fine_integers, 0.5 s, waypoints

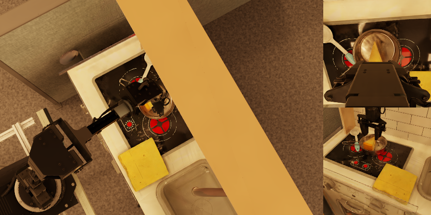R 346 67 71, -2 2 -100, -4 -100 -2, 41. Camera 273 -112 1296, 7 12 -99, 89 -46 0
34628,6737,7060,-31233,636,256,4090

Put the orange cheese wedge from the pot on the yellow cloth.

35095,7370,3224,-31327,588,115,3956
